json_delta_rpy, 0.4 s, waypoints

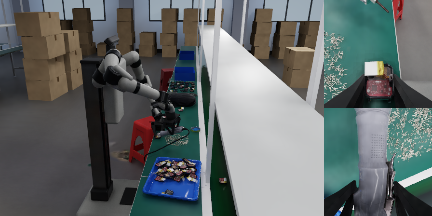R 405 -227 121, 17 15 -97, 38 90 20, 48. L 290 -80 12, 2 -85 -53, -100 -3 0, 35. Camera 513 -1747 819, -11 93 -34, 99 12 0

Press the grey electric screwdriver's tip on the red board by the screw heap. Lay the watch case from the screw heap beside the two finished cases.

{"right": {"position": {"x": -30.8, "y": 21.6, "z": 42.7}, "rotation": {"roll": -1.8, "pitch": -20.0, "yaw": 1.3}, "grip": 0.27}, "left": {"position": {"x": -1.1, "y": 0.7, "z": -1.8}, "rotation": {"roll": 0.3, "pitch": 0.2, "yaw": 0.0}, "grip": 0.26}}
